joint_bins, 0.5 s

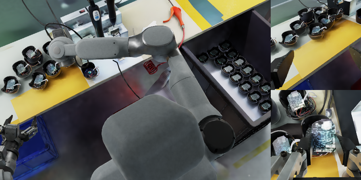R joints -149 -80 110 66 146 -15 68, 714 8 97, 55 -10 -83, -16 -99 1, 35. L joints 89 -38 -57 -125 -43 32 23, 474 275 150, 80 -43 -41, -52 -85 -13, 84. Camera -74 93 1089, 40 -24 -88, -51 -86 0

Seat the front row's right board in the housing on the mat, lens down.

131 154 128 189 130 157 148 67 5 185 255 166 119 123 138 163
